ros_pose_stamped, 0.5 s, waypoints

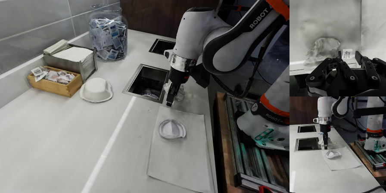R 373 48 11, 0 1 -100, 8 100 1, 43. Camera 379 516 416, 17 -73 -66, -94 -32 10
pose: {position: {x: 0.3733, y: 0.0483, z: 0.0111}, orientation: {x: -0.039, y: -0.999, z: -0.004, w: 0.001}}
gripper: {position: 0.0434}

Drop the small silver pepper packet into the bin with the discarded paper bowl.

pose: {position: {x: 0.3729, y: 0.0486, z: 0.0096}, orientation: {x: -0.040, y: -0.999, z: -0.006, w: 0.004}}
gripper: {position: 0.0353}
